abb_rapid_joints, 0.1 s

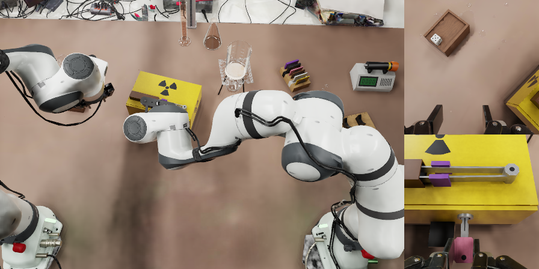R joints 61 41 9 -89 -44 125 108, 352 98 109, 45 -11 -89, -24 -97 0, 25. L joints -34 -17 -1 -152 29 140 -88, 390 327 219, 29 18 -94, 52 -85 0, 51. Camera -198 -30 1184, 44 -1 -90, 2 -100 2
T_ROB_R: MoveAbsJ [60.8,41.0,9.2,-89.0,-44.0,125.3,108.2], vmax, fine, tool0;
T_ROB_R: g_MoveTo 25.3;
T_ROB_L: MoveAbsJ [-33.9,-17.0,-1.3,-152.0,29.0,139.9,-87.8], vmax, fine, tool0;
T_ROB_L: g_MoveTo 50.5;

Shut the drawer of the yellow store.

T_ROB_R: MoveAbsJ [60.7,41.1,8.9,-88.9,-43.9,125.6,107.8], vmax, fine, tool0;
T_ROB_R: g_MoveTo 0.0;
T_ROB_L: g_MoveTo 50.2;
